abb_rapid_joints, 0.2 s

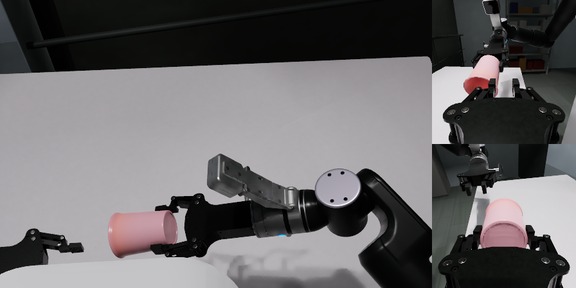R joints 12 39 -26 -115 28 24 51, 331 -3 194, 10 94 -32, 99 -13 -7, 55. L joints -39 81 73 -103 -68 -31 -60, 293 127 204, 1 -100 0, -100 -1 0, 23. Camera -4 -48 918, 55 -5 -83, -9 -100 0
T_ROB_R: MoveAbsJ [11.9,39.2,-25.6,-114.7,28.4,24.1,51.5], vmax, fine, tool0;
T_ROB_R: g_MoveTo 55.3;
T_ROB_L: MoveAbsJ [-38.8,81.0,73.2,-103.5,-68.0,-31.1,-60.5], vmax, fine, tool0;
T_ROB_L: g_MoveTo 22.9;

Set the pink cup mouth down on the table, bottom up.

T_ROB_R: MoveAbsJ [18.9,40.9,-28.0,-117.1,25.8,36.7,51.0], vmax, fine, tool0;
T_ROB_R: g_MoveTo 14.7;
T_ROB_L: MoveAbsJ [-38.8,81.2,73.1,-103.0,-68.2,-31.1,-60.5], vmax, fine, tool0;
T_ROB_L: g_MoveTo 23.4;
